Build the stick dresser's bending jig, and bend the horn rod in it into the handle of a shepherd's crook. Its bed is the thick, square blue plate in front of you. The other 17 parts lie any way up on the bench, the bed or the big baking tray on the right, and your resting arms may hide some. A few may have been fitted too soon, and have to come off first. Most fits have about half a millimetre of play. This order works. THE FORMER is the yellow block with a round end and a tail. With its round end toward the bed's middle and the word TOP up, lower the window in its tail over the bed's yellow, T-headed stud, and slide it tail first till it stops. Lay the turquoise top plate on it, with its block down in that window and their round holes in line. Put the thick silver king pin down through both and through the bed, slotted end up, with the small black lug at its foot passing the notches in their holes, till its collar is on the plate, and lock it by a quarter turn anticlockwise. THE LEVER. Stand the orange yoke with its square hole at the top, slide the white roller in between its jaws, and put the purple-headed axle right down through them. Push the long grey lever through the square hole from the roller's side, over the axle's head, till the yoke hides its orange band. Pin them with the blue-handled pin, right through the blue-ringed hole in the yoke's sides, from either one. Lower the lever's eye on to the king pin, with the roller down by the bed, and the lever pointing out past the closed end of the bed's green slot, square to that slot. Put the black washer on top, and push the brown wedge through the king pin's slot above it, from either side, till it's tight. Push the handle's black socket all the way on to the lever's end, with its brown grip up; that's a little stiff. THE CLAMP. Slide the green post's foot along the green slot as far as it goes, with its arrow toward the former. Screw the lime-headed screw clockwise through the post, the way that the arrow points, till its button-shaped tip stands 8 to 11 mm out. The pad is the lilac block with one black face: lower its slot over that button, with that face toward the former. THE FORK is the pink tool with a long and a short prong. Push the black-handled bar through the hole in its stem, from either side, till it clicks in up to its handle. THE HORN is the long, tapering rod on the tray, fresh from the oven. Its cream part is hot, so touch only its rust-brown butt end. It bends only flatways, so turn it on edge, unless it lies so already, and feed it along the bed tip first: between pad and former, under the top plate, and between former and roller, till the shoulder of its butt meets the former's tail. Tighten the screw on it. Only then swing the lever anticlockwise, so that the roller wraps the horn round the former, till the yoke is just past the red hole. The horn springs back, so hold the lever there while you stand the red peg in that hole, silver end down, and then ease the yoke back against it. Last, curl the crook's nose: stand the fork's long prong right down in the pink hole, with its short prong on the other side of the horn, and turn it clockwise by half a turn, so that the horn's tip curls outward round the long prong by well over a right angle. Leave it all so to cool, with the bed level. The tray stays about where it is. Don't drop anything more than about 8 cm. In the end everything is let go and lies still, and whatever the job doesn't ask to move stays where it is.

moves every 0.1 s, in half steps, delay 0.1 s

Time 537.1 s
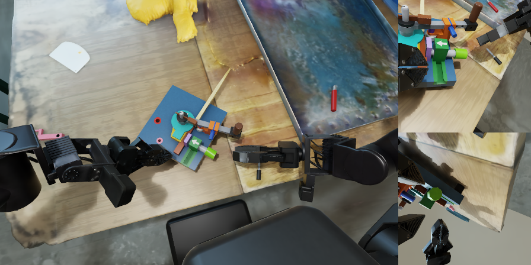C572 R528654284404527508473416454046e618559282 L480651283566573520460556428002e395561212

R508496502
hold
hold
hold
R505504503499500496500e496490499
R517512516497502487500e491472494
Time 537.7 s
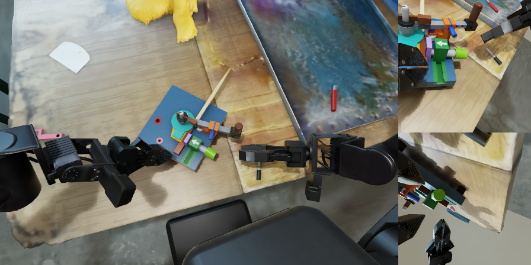C572 R529654285404528508472416454046e618553280 L480651283566573520460556428002e395561212

R534518532496504474500e483448484
R552516549496508464500e478424472
R571506566497512458500e474408455
R586490571498518456500e473402440
R598472574498524456500e473400424
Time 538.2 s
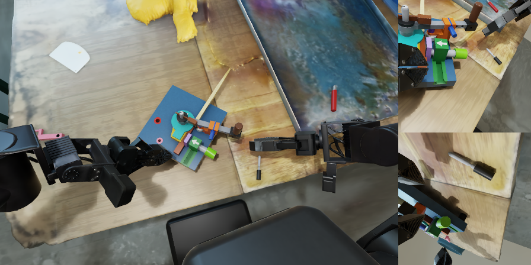C572 R544658295419557513442427464046e613538272 L480651283566573520460556428002e395561212

R600454566498528463500e475408412
R592442556501528469500e478422409
R579440541502526476500e483438414
R559446528502522484500e486456427
R535464518502514492500e492474453
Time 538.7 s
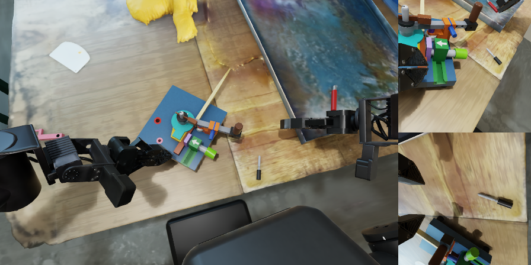C572 R565647306441576527419443483046e608521255 L480651283566573520460556428002e395561212

R514484509501506496500e498490481
R505494505
R503498505
R501498506
R501498504
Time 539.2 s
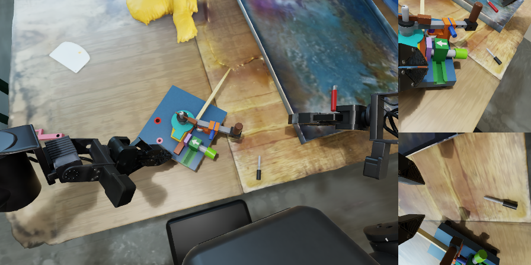C572 R567645306443577528418445485046e607519251 L480651283566573520460556428002e395561212

hold
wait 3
R521514515499506494500e497504512
R581548550494518472500e491512539
R652582581489532450500e481526572
R693592588485538439500e474540593
